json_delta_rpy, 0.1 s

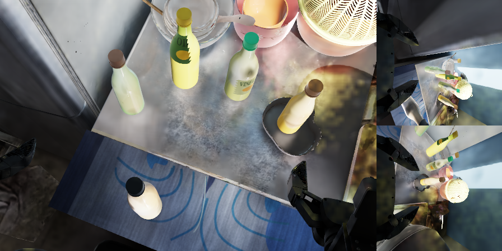R 389 -210 215, 82 9 -57, 11 -99 1, 108. L 266 338 232, 79 -20 -58, -24 -97 0, 108. Camera 156 -22 850, 32 12 -94, 36 -93 0

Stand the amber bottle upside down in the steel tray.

{"right": {"position": {"x": 1.3, "y": 7.1, "z": -5.6}, "rotation": {"roll": 0.6, "pitch": 0.0, "yaw": 0.0}}}
